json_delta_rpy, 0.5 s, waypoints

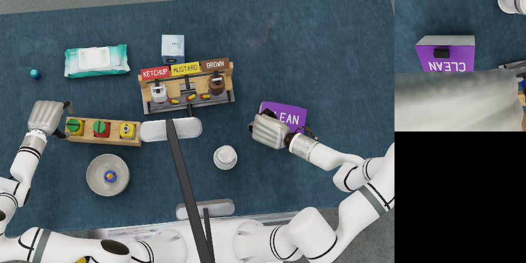R 327 -219 150, 22 -18 -96, 33 94 -10, 58, tips -21 88 129, -33 140 146, -32 81 87, -42 81 67, -56 83 54. L 396 368 157, -8 -41 -91, 98 -19 0, 54, tips -2 88 128, 12 138 147, 18 80 84, 35 78 77, 50 82 63. Camera 63 27 1569, 18 -2 -98, -11 -99 0

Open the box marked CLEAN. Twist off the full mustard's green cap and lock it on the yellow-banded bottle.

{"right": {"position": {"x": -12.4, "y": -25.7, "z": -12.8}, "rotation": {"roll": -0.7, "pitch": 9.1, "yaw": -4.1}, "grip": 0.55, "thumb": {"thumb_x": 0.2, "thumb_y": 0.8, "thumb_z": -0.8}}, "left": {"position": {"x": 1.3, "y": -1.2, "z": 1.3}, "rotation": {"roll": -0.2, "pitch": -0.2, "yaw": -0.1}, "grip": 0.58, "thumb": {"thumb_x": 0.0, "thumb_y": 0.2, "thumb_z": -0.2}, "index": {"index_x": 0.0, "index_y": -0.3, "index_z": 0.0}}}
